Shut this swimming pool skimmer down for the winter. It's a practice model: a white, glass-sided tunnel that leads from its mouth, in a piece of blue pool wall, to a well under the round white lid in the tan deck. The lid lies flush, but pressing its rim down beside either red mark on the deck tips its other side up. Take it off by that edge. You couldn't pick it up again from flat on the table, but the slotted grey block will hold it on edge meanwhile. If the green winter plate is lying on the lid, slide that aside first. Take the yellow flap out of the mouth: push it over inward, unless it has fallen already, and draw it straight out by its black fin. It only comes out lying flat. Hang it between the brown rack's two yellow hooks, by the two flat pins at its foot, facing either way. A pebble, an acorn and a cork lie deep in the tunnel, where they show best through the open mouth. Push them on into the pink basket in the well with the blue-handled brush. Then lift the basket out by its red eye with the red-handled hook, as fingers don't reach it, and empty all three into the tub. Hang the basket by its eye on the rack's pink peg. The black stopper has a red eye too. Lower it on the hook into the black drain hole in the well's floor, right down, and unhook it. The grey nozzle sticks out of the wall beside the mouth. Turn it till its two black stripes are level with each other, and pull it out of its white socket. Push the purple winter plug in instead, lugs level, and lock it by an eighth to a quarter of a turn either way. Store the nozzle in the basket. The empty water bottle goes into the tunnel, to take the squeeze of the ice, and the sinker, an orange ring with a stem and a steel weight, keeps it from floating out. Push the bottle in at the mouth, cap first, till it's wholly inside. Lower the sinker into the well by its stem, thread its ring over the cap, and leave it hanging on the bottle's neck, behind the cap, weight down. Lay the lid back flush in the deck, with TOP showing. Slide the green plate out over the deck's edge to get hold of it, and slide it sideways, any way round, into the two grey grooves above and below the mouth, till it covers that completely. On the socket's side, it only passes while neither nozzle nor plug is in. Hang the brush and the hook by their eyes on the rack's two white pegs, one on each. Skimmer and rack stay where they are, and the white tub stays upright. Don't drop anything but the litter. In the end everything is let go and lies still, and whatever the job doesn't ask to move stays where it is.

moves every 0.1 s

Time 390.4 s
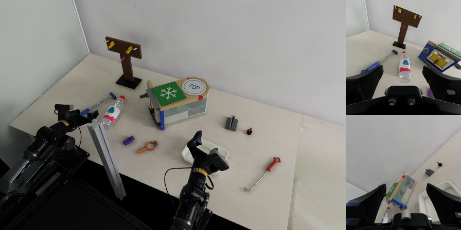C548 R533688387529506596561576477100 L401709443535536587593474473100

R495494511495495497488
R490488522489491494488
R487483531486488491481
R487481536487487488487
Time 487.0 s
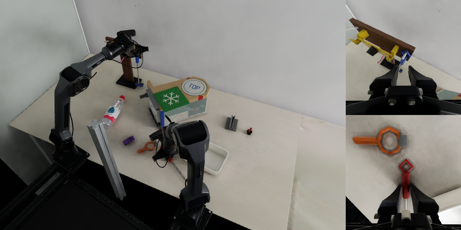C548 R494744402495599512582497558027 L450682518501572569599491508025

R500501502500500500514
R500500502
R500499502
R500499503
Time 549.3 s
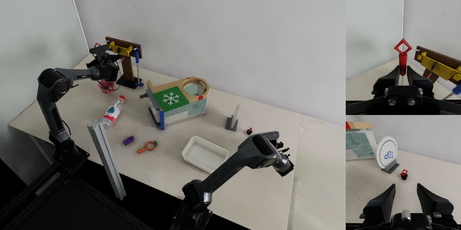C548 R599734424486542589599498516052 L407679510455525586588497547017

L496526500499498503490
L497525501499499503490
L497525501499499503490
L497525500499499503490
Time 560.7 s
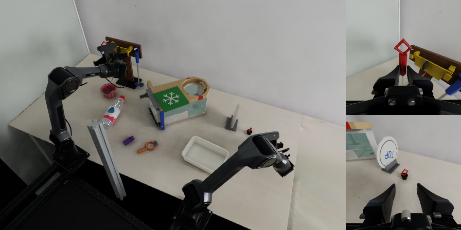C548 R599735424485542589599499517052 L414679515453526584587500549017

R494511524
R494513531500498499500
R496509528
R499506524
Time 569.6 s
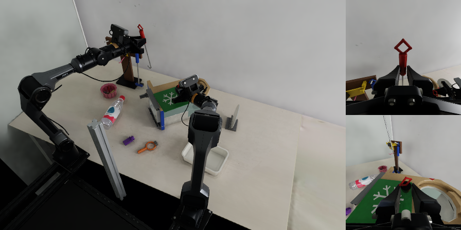C548 R504694467448531579583499555025 L469642491567512573574494433017

R463504509499497500490 L530492477497506504490
R471504507 L523497484497503503490
R485504504 L523500484498502504490
R498504503 L527501481497502503490
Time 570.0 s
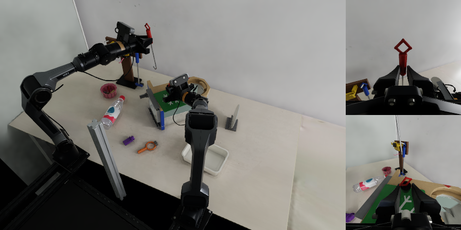C548 R495694469444531577581500558025 L477638483570514570571496430017

R504504503 L532499477497503504490
R503504502 L523501485498502503490
R503503502 L522503484498501503490
R503503502 L526505481498500503490
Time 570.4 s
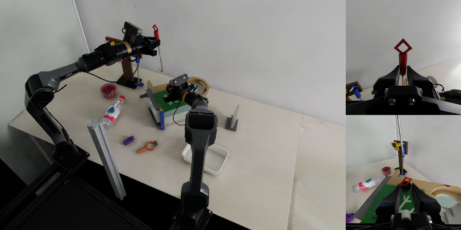C548 R495694469445531578581500558025 L485635476572516567568496427017

R503503502 L529505478498500503490
R503503501 L522506484498500503490
R503504501 L518507488
R503504501 L516509490
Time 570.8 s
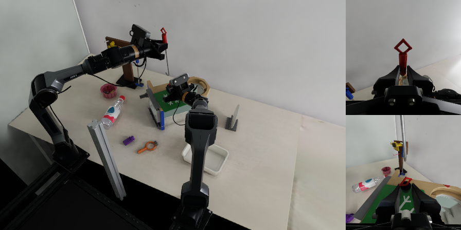C548 R495694469445531578581500558025 L493635469573518566567497426017

R503504501 L516510490
R503504501 L515509492
R503504501 L512509494
R502503501 L509508496
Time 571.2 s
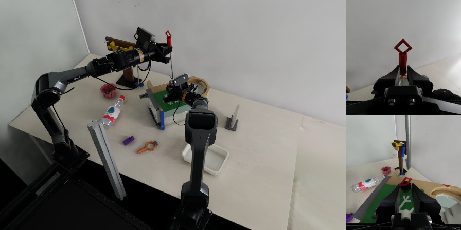C548 R495695469445531578582499558025 L497636465573518566567497426017

R502502501 L508508497
R502502501 L508507498
L508508497
L508508497
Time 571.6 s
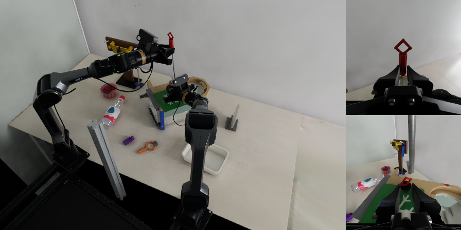C548 R495695469445532578582499558025 L499636463573518566567497426017

L506508499
L504507502
L502506503
L502506503
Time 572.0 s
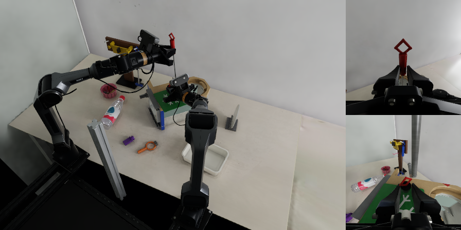C548 R495695469445532578582499558025 L500636462573518566567497426017

L502507503
L502507503
L502507503
L502507503
L502507503
L502507503
L502507503
L501506503
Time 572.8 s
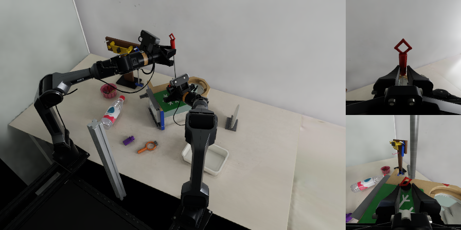C548 R495695469446532578582499557025 L500637463572519567568497427017

L500504502
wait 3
R500493499
R501486498
R502481497
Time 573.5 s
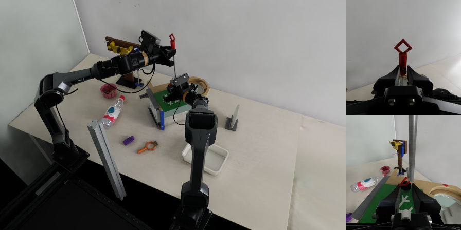C548 R496694470446532578582499557025 L500637463572519567568497427017

R502477497
R502476497
R502476496
R501483496
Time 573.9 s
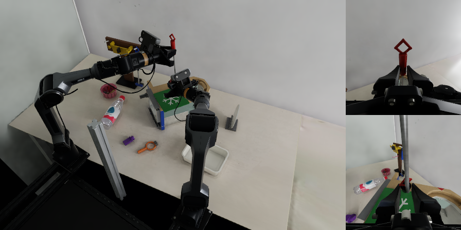C548 R497688469446532578582500557025 L500638463572519567568497427017

R500489497
R500494498
R500495498
R500495498
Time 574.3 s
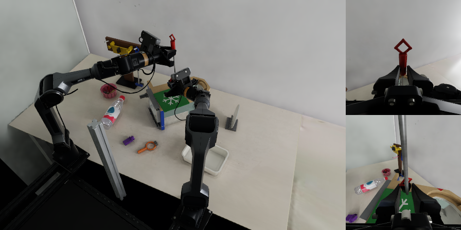C548 R497687469446532578582500557025 L500638463572519567568498427017

R499495498
R499495498
R500495498
R499495498
R499495498
R499495498
R499495498
R499495498
R499496499
R499498499
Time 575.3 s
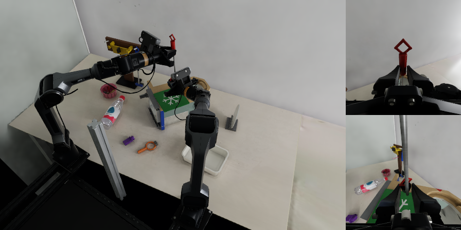C548 R497686469446531578582499557025 L500638463572519567568498427017

hold
hold
R499497499
R499495498
R499494497
